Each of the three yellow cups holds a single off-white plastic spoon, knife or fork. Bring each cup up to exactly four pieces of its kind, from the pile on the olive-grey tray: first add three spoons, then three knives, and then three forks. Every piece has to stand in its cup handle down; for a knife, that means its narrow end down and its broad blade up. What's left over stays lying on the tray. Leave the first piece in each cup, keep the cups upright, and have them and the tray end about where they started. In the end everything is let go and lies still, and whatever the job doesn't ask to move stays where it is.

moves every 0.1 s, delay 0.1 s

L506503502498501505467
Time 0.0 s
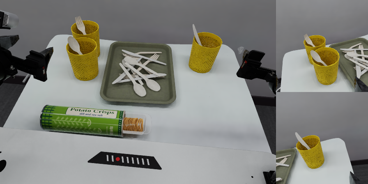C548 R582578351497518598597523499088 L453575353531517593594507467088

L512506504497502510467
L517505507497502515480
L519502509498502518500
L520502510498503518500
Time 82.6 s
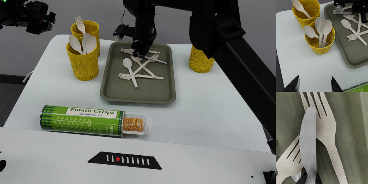C548 R517626408501599513535487593010 L457570360524572565593501464035

R505473499503504500490
R506462500507508502490
R506463502511511505490
R505468505513513507490
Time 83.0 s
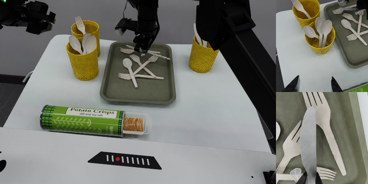C548 R519617407502599516541484590010 L457570360524572565593501464035

R504475505513514507490
R505477505512513507490
R504479505511511506490
R503481505510510506490
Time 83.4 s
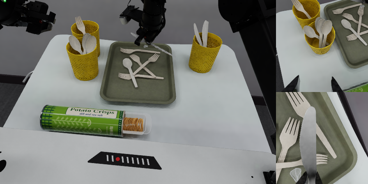C548 R522609407499596529555476580010 L457570360524572565593501464035

R502488505507506504490
R500493504504503502490
R499495503
R500496502
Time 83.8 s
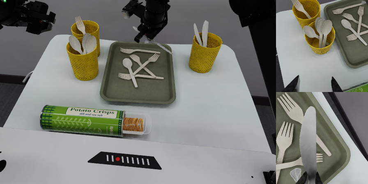C548 R523606407498594535561473575010 L457570360524572565593501464035

R500496502
R500496502
R500496502
R500497501
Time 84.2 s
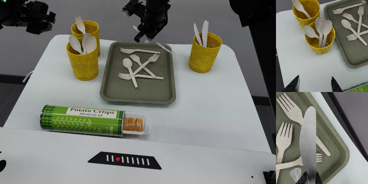C548 R523606408498593536561473574010 L457570360524572565593501464035

hold
hold
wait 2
R504493500503503502490
R508486500507506505490
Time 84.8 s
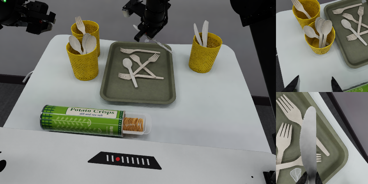C548 R523605407498593537562472574010 L457570360524572565593501464035

R513477502512510508490
R516472504515512510490
R518471504516512511490
R519471504516512512490
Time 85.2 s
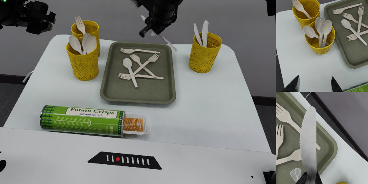C548 R528597406495586550572469561010 L457570360524572565593501464035

R520472504515512513490
R522472504515512513490
R524473504515511514490
R525474503516510514490
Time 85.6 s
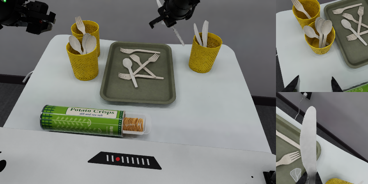C548 R537587406492574566585470544010 L457570360524572565593501464035

R527476503516509515491
R528476503515508515491
R529478502514507515491
R531480501514506515491
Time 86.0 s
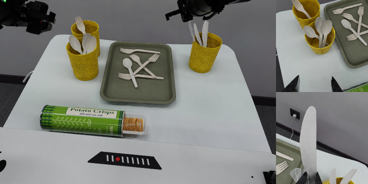C548 R549579405490559580594479527010 L457570360524572565593501464035

R521487502510504511491
R519487502510502511491
R522487501510502512491
R524491501509503511491
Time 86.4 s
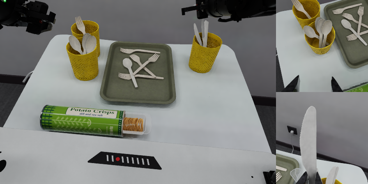C548 R559575404488547588598490519010 L457570360524572565593501464035

R520496502508502510491
R513508502504501507491
R509516503500500505491
R503528505496500502491
